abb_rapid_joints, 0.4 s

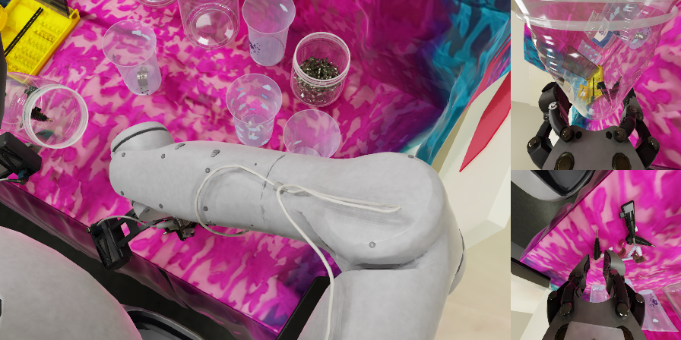R joints 3 -89 -35 -93 -41 -39 47, 273 29 51, 0 0 -100, 56 83 0, 24. L joints 126 -65 -80 -102 121 37 5, 298 325 104, 99 9 -10, -3 -59 -81, 98. Camera 136 -182 946, 28 15 -95, 48 -88 0
T_ROB_R: MoveAbsJ [2.6,-88.6,-35.3,-93.0,-40.8,-38.6,46.8], vmax, fine, tool0;
T_ROB_R: g_MoveTo 23.9;
T_ROB_L: MoveAbsJ [125.7,-65.4,-80.2,-101.8,121.2,36.7,5.0], vmax, fine, tool0;
T_ROB_L: g_MoveTo 98.1;

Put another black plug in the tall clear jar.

T_ROB_R: MoveAbsJ [-1.7,-89.9,-37.2,-88.1,-44.9,-37.9,44.1], vmax, fine, tool0;
T_ROB_R: g_MoveTo 24.6;
T_ROB_L: g_MoveTo 57.0;
